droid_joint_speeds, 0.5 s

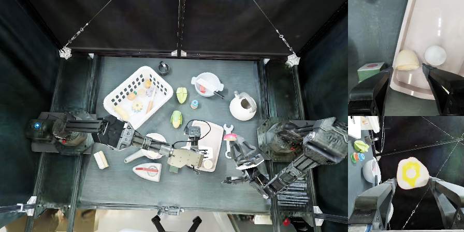R joints 59 11 49 -71 109 71, -47 -216 203, 82 56 12, -2 -19 98, 52. L joints -13 49 -38 -164 -85 70, -73 -66 35, 29 1 -96, 6 -100 1, 49. Camera -233 18 1056, 30 0 -95, 3 -100 1

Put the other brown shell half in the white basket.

[0.00, 0.00, 0.00, 0.00, 0.00, 0.00, 0.50, 0.00, 0.00, 0.00, 0.00, 0.00, 0.00, 0.19]
